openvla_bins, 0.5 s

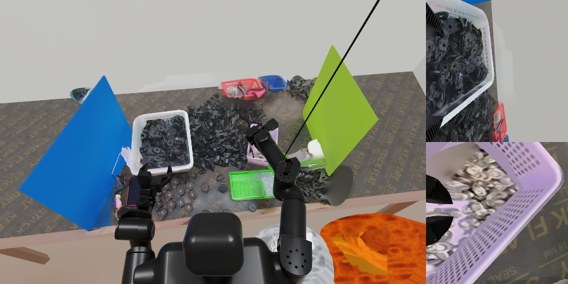R 278 36 1402, 30 37 88, 54 70 -48, 16. L -247 100 1129, 9 -66 74, 100 7 -6, 94. Camera 1217, -1 -56 -83

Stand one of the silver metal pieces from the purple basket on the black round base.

127 128 128 129 128 128 0 128 128 128 128 128 128 255
